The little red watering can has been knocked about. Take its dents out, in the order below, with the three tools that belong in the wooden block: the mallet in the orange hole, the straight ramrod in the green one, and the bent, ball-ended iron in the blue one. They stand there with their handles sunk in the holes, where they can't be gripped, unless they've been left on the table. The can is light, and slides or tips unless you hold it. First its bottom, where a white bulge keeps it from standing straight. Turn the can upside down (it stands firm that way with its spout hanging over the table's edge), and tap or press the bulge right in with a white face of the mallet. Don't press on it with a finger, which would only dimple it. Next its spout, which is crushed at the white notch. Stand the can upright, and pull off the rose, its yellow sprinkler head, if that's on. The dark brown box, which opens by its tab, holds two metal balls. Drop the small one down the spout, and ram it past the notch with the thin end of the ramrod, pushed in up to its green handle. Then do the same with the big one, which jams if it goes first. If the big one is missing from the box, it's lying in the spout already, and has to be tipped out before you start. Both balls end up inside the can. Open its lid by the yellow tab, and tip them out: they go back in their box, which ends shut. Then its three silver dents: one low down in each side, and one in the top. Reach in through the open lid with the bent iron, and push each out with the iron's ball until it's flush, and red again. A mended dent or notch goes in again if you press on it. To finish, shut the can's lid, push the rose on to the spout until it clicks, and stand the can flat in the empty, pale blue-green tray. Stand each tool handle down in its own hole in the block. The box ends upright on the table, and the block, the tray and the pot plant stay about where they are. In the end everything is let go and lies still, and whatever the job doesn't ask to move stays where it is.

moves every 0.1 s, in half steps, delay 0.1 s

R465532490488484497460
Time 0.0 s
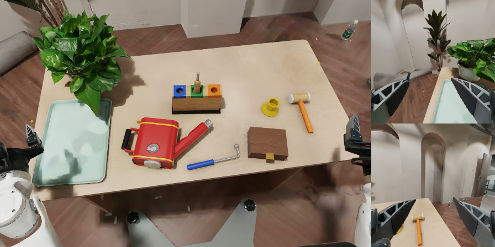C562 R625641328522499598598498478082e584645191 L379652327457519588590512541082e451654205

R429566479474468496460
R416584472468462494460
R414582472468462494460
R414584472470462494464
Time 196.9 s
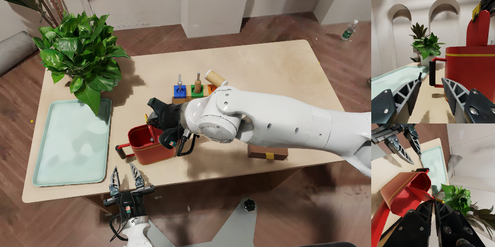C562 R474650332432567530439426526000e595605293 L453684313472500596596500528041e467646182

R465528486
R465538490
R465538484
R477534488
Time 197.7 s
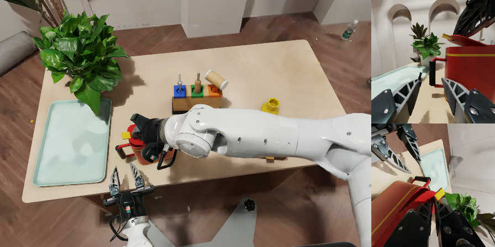C562 R463661329432567529439426526000e585611295 L453684313472500596596500528041e467646182

R496520498
R498518498
R500518498
R500518498e498516494
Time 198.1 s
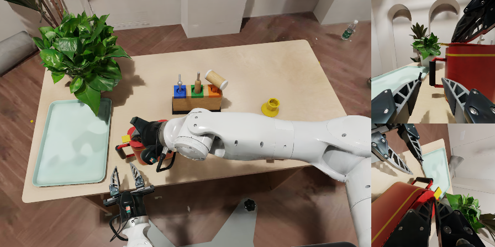C562 R463664329432567530439426526000e584613294 L453684313472500596596500528041e467646182

R500514498e498514494
R500510498
R500510498
R502510496
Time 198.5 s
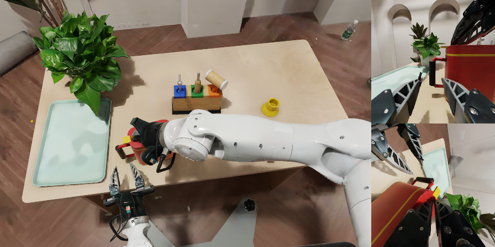C562 R463665329431566530439425526000e584614294 L453684313472500596596500528041e467646182

R502510496
R502510496
R502510496
R502510496
R502510496
R521474491498502498540
R539436485498502500540
R576428497494512506540
R607442511487522511529
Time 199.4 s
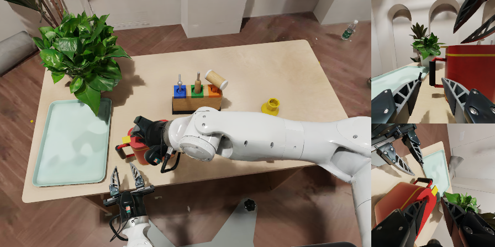C562 R468658327432567530440425529037e590612292 L453684313472500596596500528041e467646182

R629464519483528513516
R635474521481532515506e611506423
R637488525479534517500e602508413
R635500525477536518500
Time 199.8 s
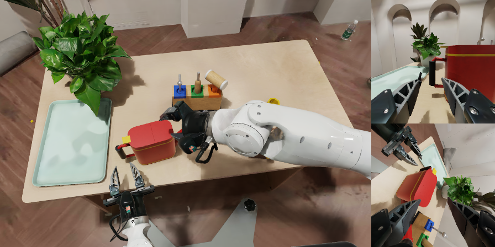C562 R492649330431563535456425548059e611610281 L453684313472500596596500528041e467646182

R636512527477538520500
R636518529477538520500
R638530529475536520500
R636534529476536522500
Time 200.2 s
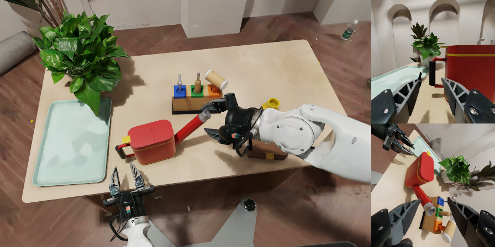C562 R518650335430558542483430569059e627607263 L453684313472500596596500528041e467646182

R638542531474538522500
R636546527474536522500
R634550529476536522500
R632554531476534524500e513486461
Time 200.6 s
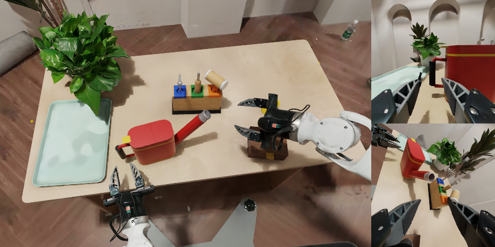C562 R544657341431553550515443581059e635600250 L453684313472500596596500528041e467646182

R628558531474532526500e506498474
R626566530474534526500
R618572538476532526500
R611574545476530528500
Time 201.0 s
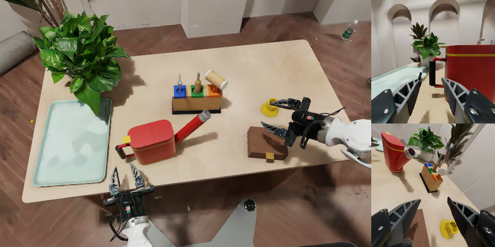C562 R569667348433548557544463582059e636600246 L453684313472500596596500528041e467646182

R596580557478528529500
R584584566478528529500
R567588575480526531500
R559586582482526531500
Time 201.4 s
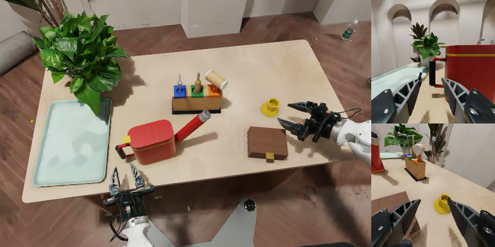C562 R588683360435544562565489575059e631611252 L453684313472500596596500528041e467646182

R530552554491516517500
R505514522500506504500
R498496506
R500498502
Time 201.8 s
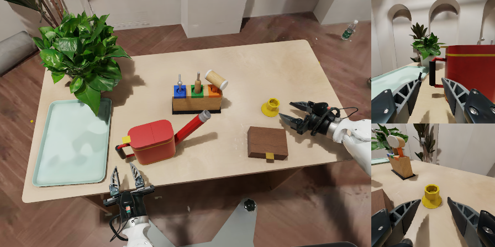C562 R594692368437541566572500569059e622622260 L453684313472500596596500528041e467646182

R500498502
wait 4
R485506513500498502500 L495500520500500500495
R472512524502496502500 L489498541500500500495
R466514528 L485496549
R470514522502498502500 L487498539
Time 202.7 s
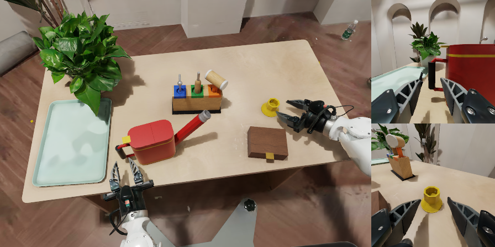C562 R591693371436540565571500570059e619624264 L451684318472500596596500528037e466648185

R477510516 L490500531
R487506511 L493500518
R489504509500498502500 L493500516
R489506507 L493502516
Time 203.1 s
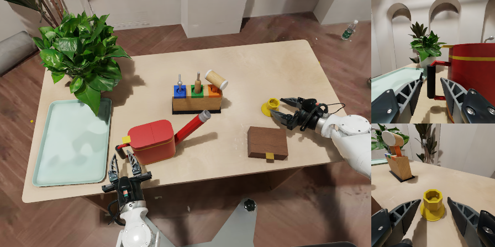C562 R587695374434539565570500571059e614626267 L450684324472500596596499528036e466651190

R487508509 L493500518
R487506507500498500500 L495500516
R489506507 L495500516
R489506509 L493500514
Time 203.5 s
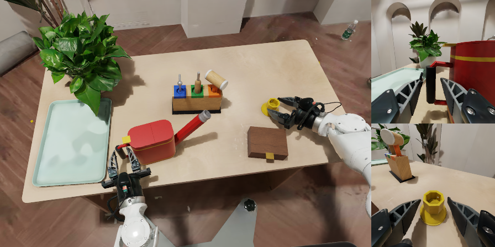C562 R585696376434538564570500572059e611627270 L449684327472500596596499528036e465652192

R491504507502498500500 L493500512
R494502504 L495500508
hold
hold
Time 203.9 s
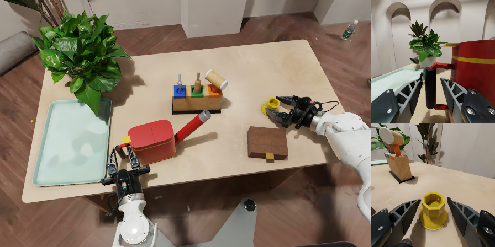C562 R584697377433537564569500572059e608628272 L448684329472500596596499528036e465652194

hold
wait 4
R500500500500500500460 L500500500500500500464
R500500500500500500460 L500500500500500500464
R500500500500500500460 L500500500500500500479
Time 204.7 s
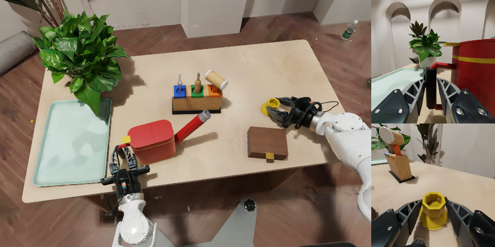C562 R584697377433538564569500573044e608628272 L448684329472500596596500528020e465652194

R500500500500500500460 L500500500500500500482
R500500500500500500460 L500500500500500500482
R500500500500500500460 L500500500500500500482
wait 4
R500468500
R500436500
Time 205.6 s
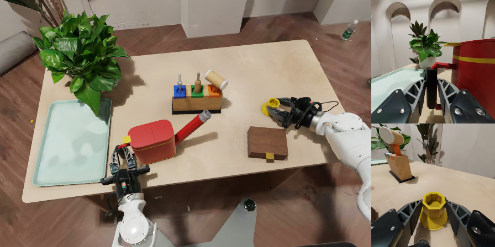C562 R583695377433538564569500572042e611626270 L448684329472500596596500528019e465652194

R483422489518496493490
R465426482535494486490
R444444468543492481490
R436454466548492475490
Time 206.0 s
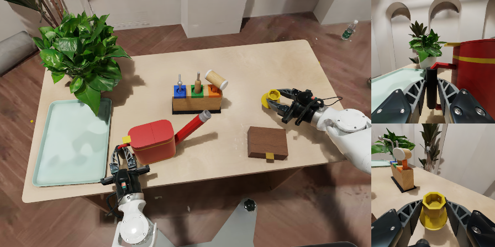C562 R577679376435529570566477571042e621622262 L448684329472500596596500528019e465652194

R432462463548494475490
R434458466550496475490
R436462466550498473490
R438462468550498473490e501516478
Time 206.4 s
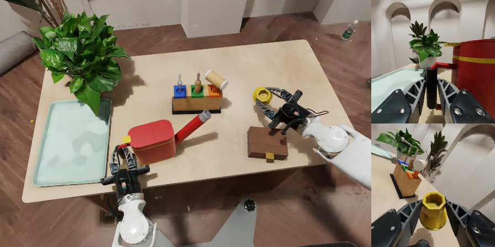C562 R566672371437516576557443559042e625620257 L448684329472500596596500528019e465652194

R442466470548502473490e495522480
R444466472548506475490
R440468470546506473490
R444470472546508471490
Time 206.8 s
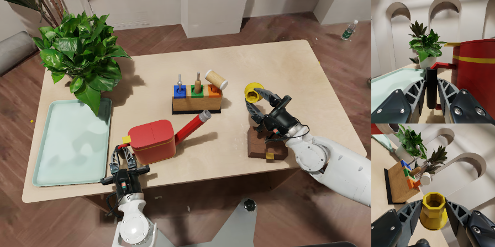C562 R553663365442498581540412526042e623624254 L448684329472500596596500528019e465652194

R446470472546510471490
R448472472544512473490
R450472473544516473490
R452474475544518471490
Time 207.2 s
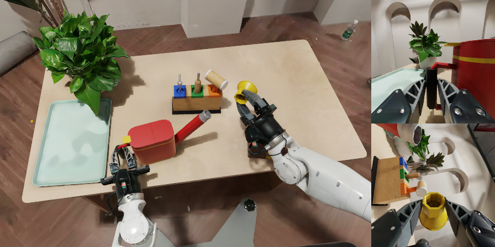C562 R545657361447484583521402495042e620629254 L448684329472500596596500528019e465652194

R454478475542520471490
R458478475542522471490
R462482475540524471490
R461482477538526470490e460536501
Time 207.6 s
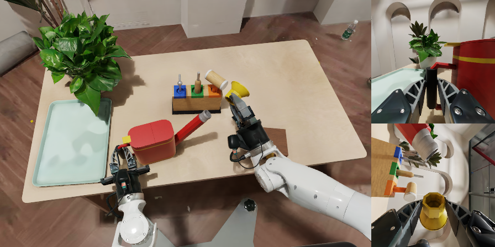C562 R536652356455468584494408462042e614635255 L448684329472500596596500528019e465652194

R463482480538528470490e456536501
R469486480536530472490
R469492480534532472490
R467490480536534470490
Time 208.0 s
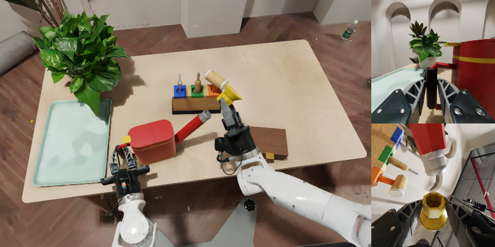C562 R530648351464454581464427442042e605642256 L448684329472500596596500528019e465652194

R463506482525522480490e427562451
R473534486513520491490e420560445
R486534493500510498490
R498514498
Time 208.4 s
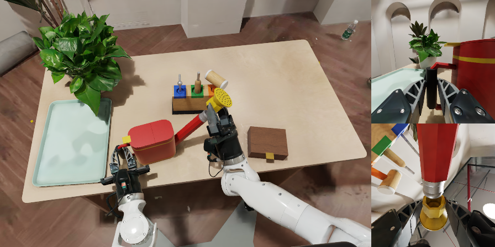C562 R523650348469445577446443438042e593651251 L448684329472500596596500528019e465652194

R504500500
hold
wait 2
R498504498
R496510496502502502490
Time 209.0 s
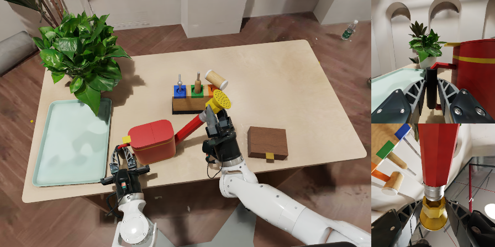C562 R522651348469446578446442439042e591652249 L448684329472500596596500528019e465652194

R496510498e475514478
R494510498e472516472
R498514498
R496512498
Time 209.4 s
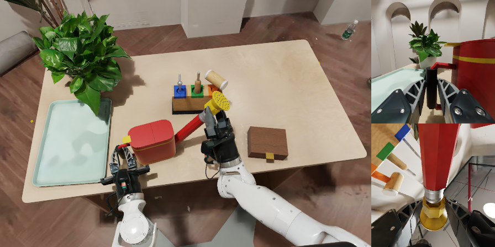C562 R522652347470444578446443438042e587654246 L448684329472500596596500528019e465652194

R494510498e475512478
R492510497e466514474
R496516498
R494516498
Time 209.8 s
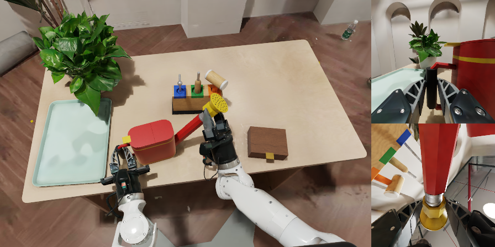C562 R520654347470444578446442438042e582656243 L448684329472500596596500528019e465652194

R492514497
R490512497e463510480
R490512499e458510475
R494514498
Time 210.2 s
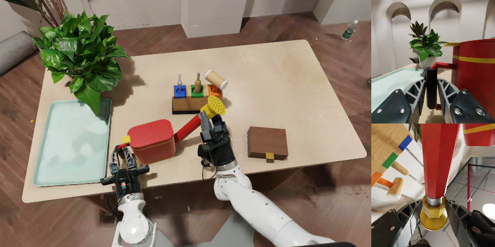C562 R519656346470444577446443438042e579657241 L448684329471500596596500529019e465652194

R492514497
R490512497
R492510499e467504488
R490512499e463504486
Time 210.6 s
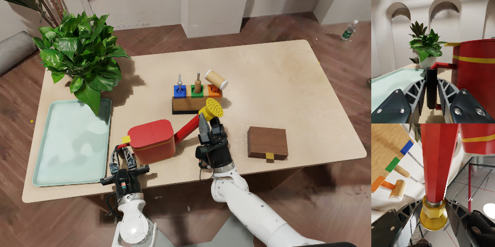C562 R517658346470444578446443438042e574658239 L448684329472500596596500528019e465652194

R492516497
R488514495
R492510497
R492510497e486500495
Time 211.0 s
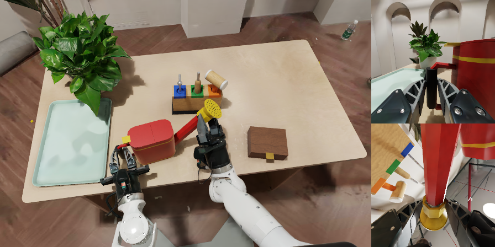C562 R517659345471444578446443439042e570658238 L448684329472500596596500528019e465652194

R492510497e488500495
R494510498
R494510498
R494510498
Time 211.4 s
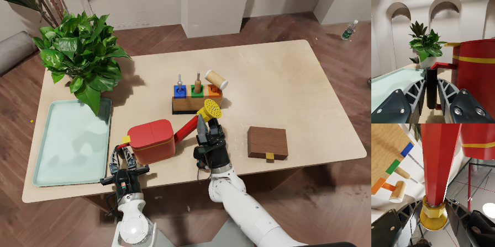C562 R516659346472444578446443438042e568658238 L448684329471500596596500529019e465652194

R494510498
R494510498
R492512497
R488514495
R486518495
R486520495e474500492
R500500500500500500490
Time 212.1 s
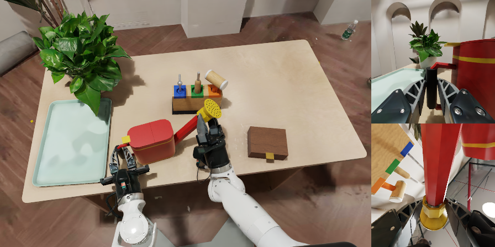C562 R516659346472443577445444438042e567658238 L448684329471500596596500529019e465652194

R500500500500500500490
hold
R496502500
R496502500
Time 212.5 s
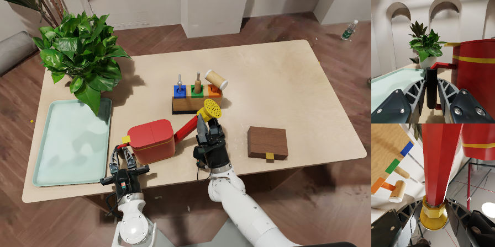C562 R516659346472443577445444438042e565658237 L448684329472500596596500528019e465652194

R496502500
R496502500500500500523
R496502500500500500523
R498502500500498500520
L494500498
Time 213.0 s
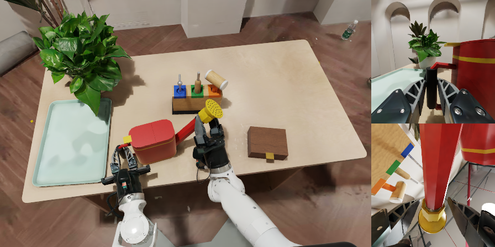C562 R516660345472443577446444438062e565658237 L449684329472500596596500528019e465652194

L494500498
L496500500
L496500500
L496500500
hold
R518502475
R537506452
R537510452
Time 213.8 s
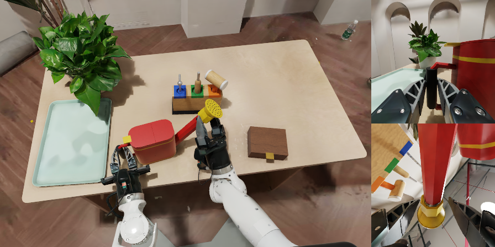C562 R518659343471442576446444437063e567658235 L448684329472500596596500528019e465652194

R544498465e520500445 L500482500
R558480472e526496444 L500464500
R566478474 L502452500
R563474480 L488450501504498500490
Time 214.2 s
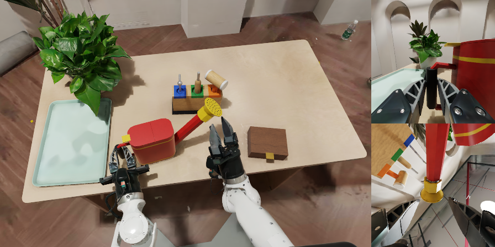C562 R528658336471442576446444437063e573658225 L448681328471501596596500529019e465652193

R563470486 L474454500502494500490
R565466488 L466454500502492500490
R545476491 L480464501
R518490495 L464474500504492500490
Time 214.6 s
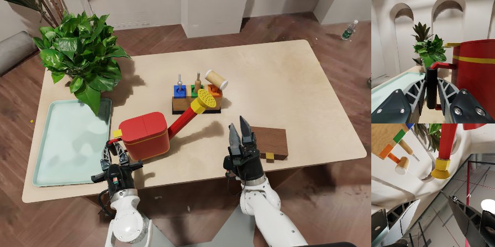C562 R541651333471442577446444437063e581656218 L442673328467501594594500533019e464651191

R504498498 L442482498504488500490
R502500498 L426478497504484500490
L448480501502490500490
L450482503504490500490
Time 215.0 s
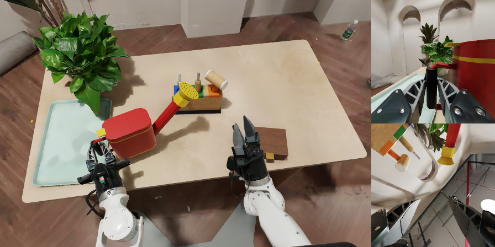C562 R541651333471443577446444437064e582656218 L430672327458502591591500542019e464651192

L440482502504486502490
L428482499504484502490
L448486501502490500490
L448488501502488500490
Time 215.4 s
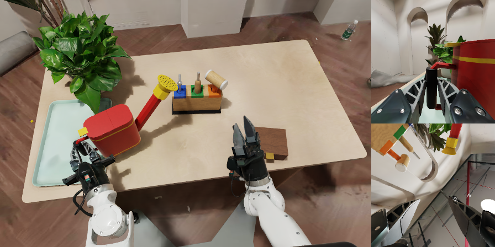C562 R542651333471442577446444437064e582656217 L419670326450501587587500550019e463652194

L438490502504486502490
L426490501504484502490
L448490501504490500490
L448492501504490500490
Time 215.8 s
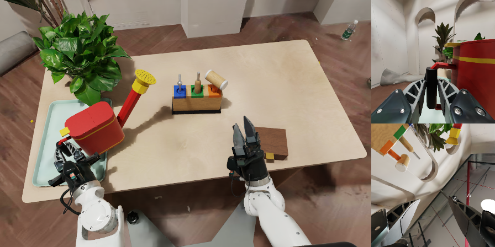C562 R542651333471443577446444438064e582656217 L406670325442500581581500558019e462654198

L438498502502486502490e500510530
L426496499504484502490e498510536
L448496501504488500490
L454502501502490500490
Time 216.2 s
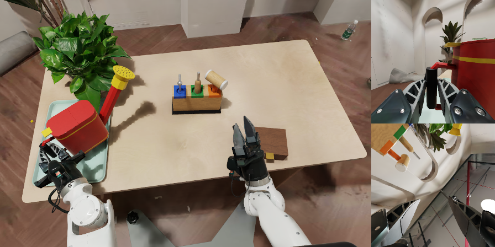C562 R542651333471443577446444438064e582656217 L394672324434500575575500566019e461655203

L456504503502490500490
L456504501504490502490
L466500504504494502490
L474500504502496502490
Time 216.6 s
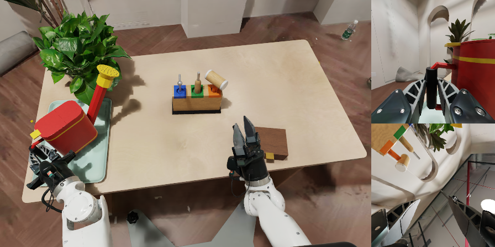C562 R542651333471443577446444438064e582656217 L385675324429500570570500571019e460656207

L486502505
L496504506
L500504506
L502502506
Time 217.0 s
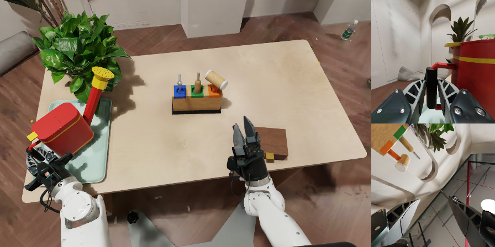C562 R542651333471443577446444438064e582656217 L382678323427500568568500573019e459656209

L501502508
L501504508
L501500508
L503494508
